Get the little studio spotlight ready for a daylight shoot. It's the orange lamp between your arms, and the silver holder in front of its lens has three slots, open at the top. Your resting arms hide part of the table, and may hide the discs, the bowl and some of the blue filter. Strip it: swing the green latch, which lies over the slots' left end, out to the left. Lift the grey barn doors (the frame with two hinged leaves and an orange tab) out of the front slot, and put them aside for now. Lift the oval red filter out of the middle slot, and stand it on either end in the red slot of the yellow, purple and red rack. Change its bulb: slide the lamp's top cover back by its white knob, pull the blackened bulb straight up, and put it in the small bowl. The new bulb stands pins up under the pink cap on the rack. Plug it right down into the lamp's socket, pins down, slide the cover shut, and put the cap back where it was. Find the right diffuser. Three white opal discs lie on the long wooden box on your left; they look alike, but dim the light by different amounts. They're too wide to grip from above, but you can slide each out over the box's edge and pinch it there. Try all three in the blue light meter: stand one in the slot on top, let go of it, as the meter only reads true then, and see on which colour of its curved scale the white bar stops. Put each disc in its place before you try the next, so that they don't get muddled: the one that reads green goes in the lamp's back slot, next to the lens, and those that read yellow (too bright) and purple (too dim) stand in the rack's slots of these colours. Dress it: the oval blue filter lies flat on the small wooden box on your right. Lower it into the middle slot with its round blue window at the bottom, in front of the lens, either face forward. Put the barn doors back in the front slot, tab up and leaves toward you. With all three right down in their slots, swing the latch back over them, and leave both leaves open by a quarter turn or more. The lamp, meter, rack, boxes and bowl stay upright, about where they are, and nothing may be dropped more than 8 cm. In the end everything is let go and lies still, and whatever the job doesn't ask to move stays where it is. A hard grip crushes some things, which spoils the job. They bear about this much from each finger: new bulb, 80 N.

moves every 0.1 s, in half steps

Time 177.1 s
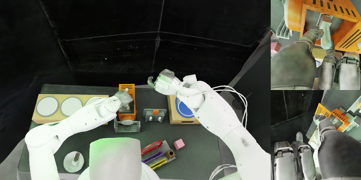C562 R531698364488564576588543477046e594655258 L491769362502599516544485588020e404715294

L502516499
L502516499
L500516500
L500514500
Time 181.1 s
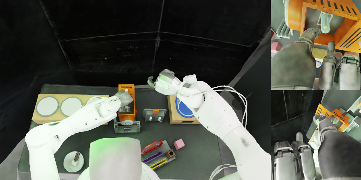C562 R531698364488564576588543477046e594655258 L491768361501599515545486588033e405714294

L498494504
L498498504
L500498503
L500496503
L500496503
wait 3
L502496512502500499500e503500500
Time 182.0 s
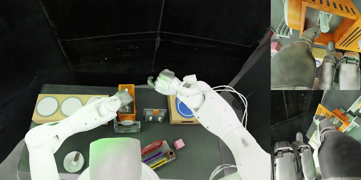C562 R531698364488564576588543477046e594655258 L491767361501599515545486588033e404714294

L503488536502502496500e513500507
L508478561503506495500e529500513
L508472576503506495500e541500516
L505472579501506494500e548500518
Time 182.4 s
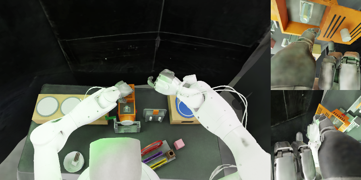C562 R531698364488564576588543477046e594655258 L492763376505598517547482587033e411714296

L501476571499508496500e549500517
L499484555497508497500e545498515
L499492537495506497500e537498511
L500496518e523498507
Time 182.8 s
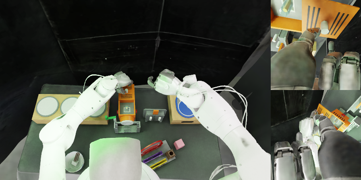C562 R531698364488564576588543477046e594655258 L491760386508599515550483585033e419714299

L502500506e508500501
hold
hold
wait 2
L500512497
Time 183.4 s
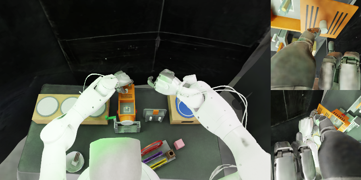C562 R531698364488564576588543477046e594655258 L491760387508599515550483585033e420714299

L498524494
L497520497
L496520498500500500505
L497524497500500500505e497496500
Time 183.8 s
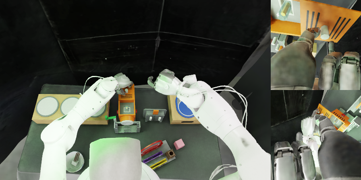C562 R531698364488564576588543477046e594655258 L491765386509599514550483585036e420715299

L497520497e497492503
L498504501501500502462
L498500501500500500461
L498500501500500500487
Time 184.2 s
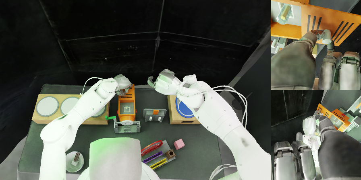C562 R531698364488564576588543477046e594655258 L490767386508599514551483585016e419715299

L500500500500500500487
L500500500500500500487
L498500488
L500500477
L500500472
L500500472
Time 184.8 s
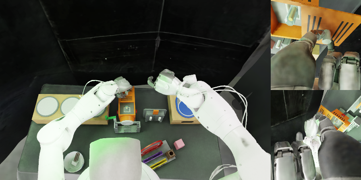C562 R531698364488564576588543477046e594655258 L491767381508599514551483585016e416716297

L499500473
L499500473
L500500474
L500500474
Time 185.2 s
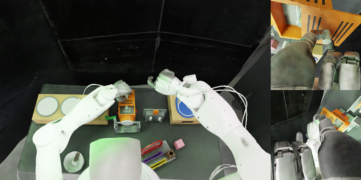C562 R531698364488564576588543477046e594655258 L491767375508599514551483585016e411717295

L500500484
L500500487
L499500483
L500500482
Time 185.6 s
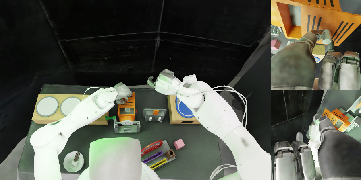C562 R531698364488564576588543477046e594655258 L491767371508599514551483584016e409718294

L500500484
L500500484
L499500486
L500500487
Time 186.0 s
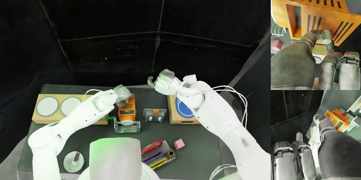C562 R531698364488564576588543477046e594655258 L491767368508599514551483584016e407719293

L500500490
L500500490
L501500492
L499500493
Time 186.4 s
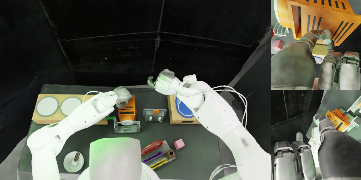C562 R531698364488564576588543477046e594655258 L491767366508599514551483585016e406719292

L499498493
L499498493
L501500494
L501500494
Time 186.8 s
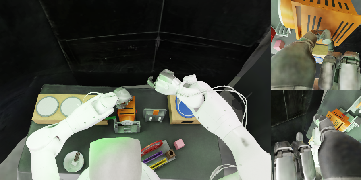C562 R531698364488564576588543477046e594655258 L491767364508599514551483585016e405719292

L499500493
L499500493
L501498494
L501498494
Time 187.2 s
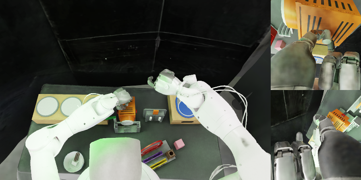C562 R531698364488564576588543477046e594655258 L491767363508599514551484585016e404720291

L501500494
L501500494
L499498496
hold
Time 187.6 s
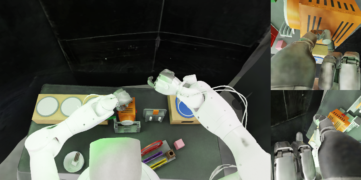C562 R531698364488564576588543477046e594655258 L491767362508599514551484584016e403720291

hold
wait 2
L499500498
L499500496
L501500494
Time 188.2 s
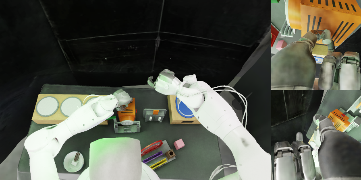C562 R531698364488564576588543477046e594655258 L491767361508599514551483585016e403720290

L501500494
L501500494
L502500493
L503500495
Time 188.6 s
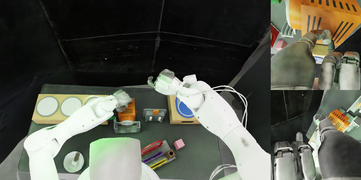C562 R531698364488564576588543477046e594655258 L491767360508599515550483585016e402720290

L502500496
L503500497
L503500497
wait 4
L502500499500500500523
L502500499500500500523
L502500499500500500517
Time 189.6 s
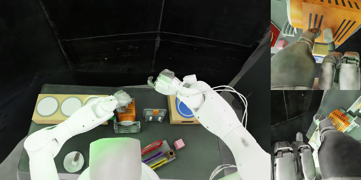C562 R531698364488564576588543477046e594655258 L492766360509599514551483584032e402720290

L494502502
L496502501
L498500501
hold
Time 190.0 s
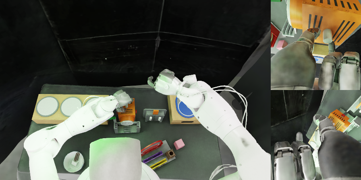C562 R531698364488564576588543477046e594655258 L491766360508599514551483585034e402720290

L498488501
L498476501
L500470500
L500472500
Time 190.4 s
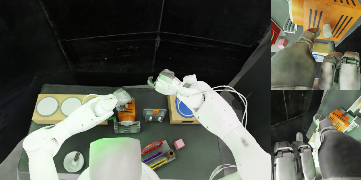C562 R531698364488564576588543477046e594655258 L491762360508599514551483585034e402719290

L500480500
L500490500
hold
hold
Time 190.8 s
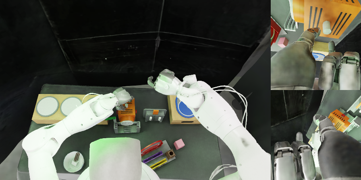C562 R531698364488564576588543477046e594655258 L491760360508599515551483585034e402718291

hold
R513524497494504502500e503506500
R544590490475512507500e509518505
R581668473450524515500e516532510
R607728439433532519500e523544512
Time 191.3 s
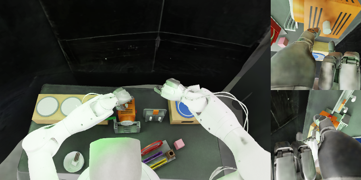C562 R544724359491581558580540455046e596660259 L491760360508599515551483585034e402718291

R620756397422540522500e526552510
R620754356421546523500e527556504
R609728329425546519500e524554498
R588686326433542516500e520548496
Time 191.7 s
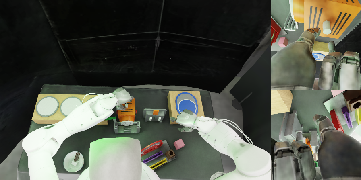C562 R568775328488599509553514417046e601670260 L491760360508599515551483585034e402718291

R562632351448534512500e516538495
R537574406469522507500e509522495
R514528463490508503500e503508497
R502504493
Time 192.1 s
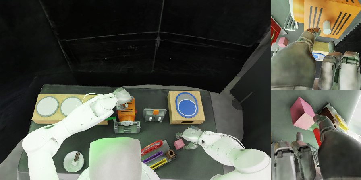C562 R575789312484598492542499409046e603675259 L491760360508599515551483585034e402718291

hold
hold
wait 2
R500512500500502500516
R500522500500504500516
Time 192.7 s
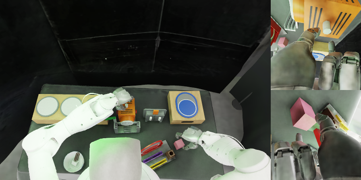C562 R575790311484598492541499409056e603676260 L491760360508599515551483585034e402718291

R500516500499504498508
R500514500
R500518500
R500516500
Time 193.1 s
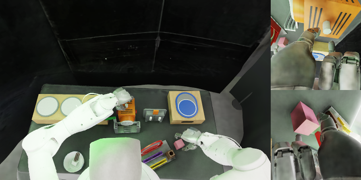C562 R575794311484598491540498408060e603678261 L491760360508599515551483585034e402718291

R500514500
R501514502
R501516502
R500510500
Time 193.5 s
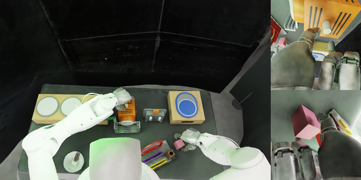C562 R575797311484598491540498408060e603680263 L491760360508599515551483585034e402718291

R500504500500500500460
R501500502500500500460
R501500502500500500464
R498500501500500500464
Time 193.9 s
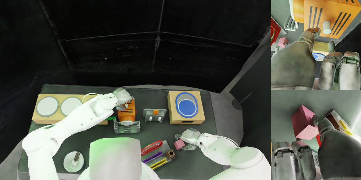C562 R575797311484598491540498408039e603680263 L491760360508599515551483585034e402718291

R498500501500500500464
R500488500
R500476500
R500472500
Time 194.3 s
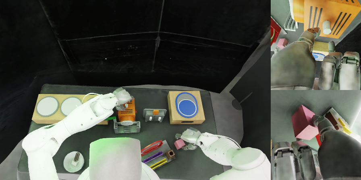C562 R575794311484598491540498408039e603679262 L491760360508599515551483585034e402718291

R501472502
R500482500
R500494500
hold
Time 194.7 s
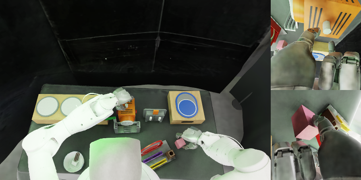C562 R575791311484598491540499408039e603674260 L491760360508599515551483585034e402718291

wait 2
R484482500504496499490e491480505
R455444498513488497490e470436511
R447416492519486495490e452404511
R466428489515492496490e456418503
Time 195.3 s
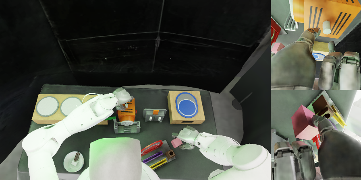C562 R567779310486599499546506411039e598664261 L491760360508599515551483585034e402718291

R489468496506498498490e479464499
R500494500
hold
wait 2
R484500474494502502490e488488507
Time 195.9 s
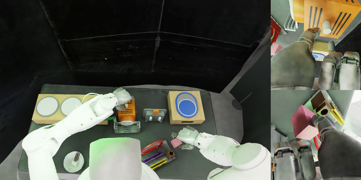C562 R565777308486599500546506411039e595659262 L491760360508599515551483585034e402718291

R461496426483506504490e467468516
R460494419481508505490e464464516
R481496461490504503490e481484508
R497500493
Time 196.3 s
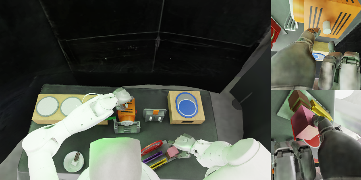C562 R560776297483598491543499409039e590655264 L491760360508599515551483585034e402718291

hold
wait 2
R500504500
R499510498502498499490
R499512498
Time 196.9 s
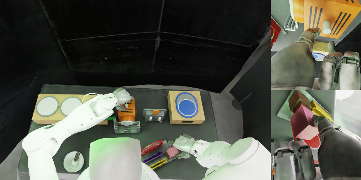C562 R560777297484598491543499410039e590656265 L491760360508599515551483585034e402718291

R499510498e515512490
R497508500502498499490e518512488
R498508501
R499508498
